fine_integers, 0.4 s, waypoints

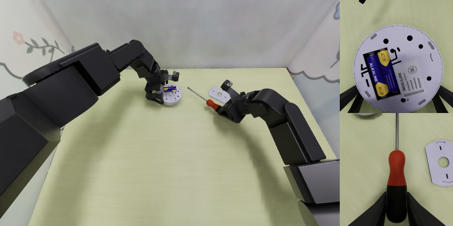R 525 -180 48, 34 40 -85, 72 -69 -3, 29. L 629 55 22, -7 -37 -93, -98 18 0, 94. Base. Camera 218 27 556, 50 0 -86, 0 -100 0
52466,-18029,4806,-25892,-10983,-7143,2910,62863,5472,2179,18057,-21709,3528,9413,0,0,0

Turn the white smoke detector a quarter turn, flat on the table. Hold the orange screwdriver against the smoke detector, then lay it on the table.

49496,-21881,4847,-25745,-11362,-7375,0,62721,5608,2157,18055,-21666,3552,8162,0,-1,-1
